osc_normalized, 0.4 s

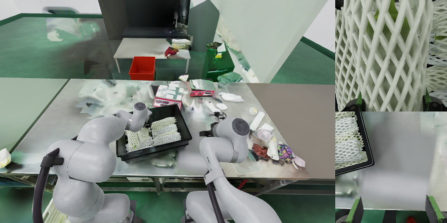R 352 -310 389, 46 2 -89, 1 -100 -1, 88. L 535 141 185, 18 9 -98, 22 -97 -5, 69. Camera -89 -26 1099, 67 -3 -74, -3 -100 2

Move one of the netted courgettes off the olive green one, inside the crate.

[0.000, 0.000, 0.000, 0.000, 0.000, 0.000, -1.00, -0.113, 0.019, -0.001, 0.033, 0.116, 0.420, 0.34]
